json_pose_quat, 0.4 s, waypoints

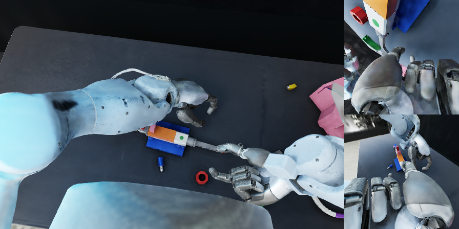R 313 -114 139, 33 93 -12, 77 -20 61, 49, tips -58 -64 200, -55 -121 201, -27 -76 98, -7 -80 92, 11 -87 83. L 458 -100 32, -27 -38 -88, 89 -44 -8, 28, tips -48 78 196, -47 114 196, -22 76 100, -3 78 94, 16 85 83. Camera 201 -15 773, 33 2 -94, 5 -100 0
{"right": {"position": [0.313, -0.114, 0.139], "rotation": [0.186, -0.440, -0.605, -0.637], "gripper": 0.049, "thumb": [-0.058, -0.064, 0.200], "index": [-0.055, -0.121, 0.201], "middle": [-0.027, -0.076, 0.098], "ring": [-0.007, -0.080, 0.092], "little": [0.011, -0.087, 0.083]}, "left": {"position": [0.458, -0.100, 0.032], "rotation": [0.092, 0.819, 0.521, -0.224], "gripper": 0.028, "thumb": [-0.048, 0.078, 0.196], "index": [-0.047, 0.114, 0.196], "middle": [-0.022, 0.076, 0.100], "ring": [-0.003, 0.078, 0.094], "little": [0.016, 0.085, 0.083]}}

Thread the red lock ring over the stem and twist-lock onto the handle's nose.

{"right": {"position": [0.280, -0.113, 0.078], "rotation": [0.217, -0.684, -0.403, -0.568], "gripper": 0.051, "index": [-0.055, -0.120, 0.201]}, "left": {"rotation": [0.092, 0.818, 0.521, -0.224], "gripper": 0.030, "thumb": [-0.047, 0.078, 0.196], "index": [-0.046, 0.114, 0.196]}}
